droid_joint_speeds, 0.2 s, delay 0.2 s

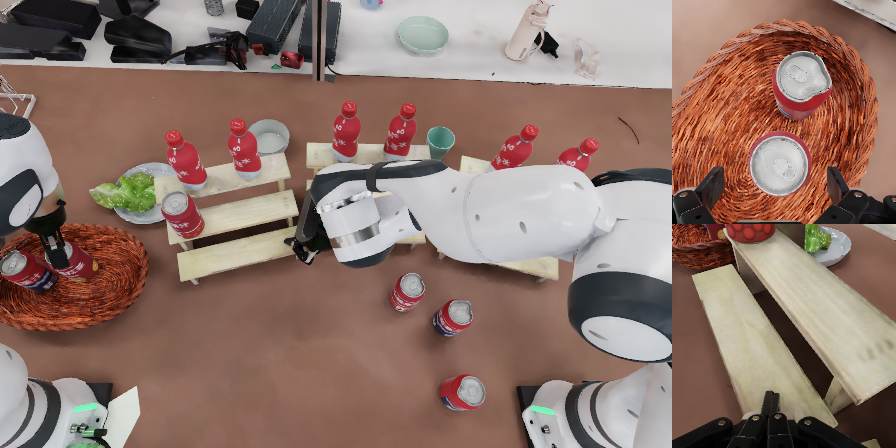R joints 49 34 10 -108 115 169 -133, 370 75 74, 14 70 -70, 98 -20 0, 0. L joints 23 -20 -30 -162 6 134 -130, 314 560 138, -16 26 -95, 85 53 0, 88. Camera -4 12 938, 44 -5 -90, 0 -100 5

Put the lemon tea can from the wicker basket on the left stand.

[0.00, 0.00, 0.00, 0.00, 0.00, 0.00, 0.00, 1.00, 0.13, 0.22, -0.05, -0.04, 0.18, 0.25, -0.12, 0.01]
